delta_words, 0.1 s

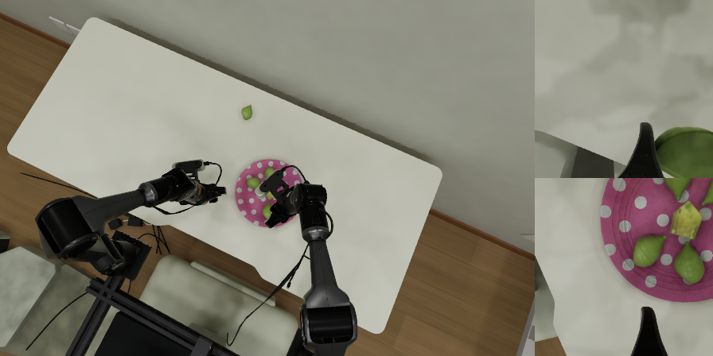R 37 931 87, -24 97 -1, 68 18 71, 46. L -198 992 120, 8 100 -3, 99 -8 12, 56. Camera 1097, 0 98 18, 100 0 0

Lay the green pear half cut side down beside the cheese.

R left 10 up 49 near 20 tipnear 2 cw 16 tipleft 13 open 1 L right 24 up 60 near 21 tipnear 8 ccw 18 tipright 12 close 7
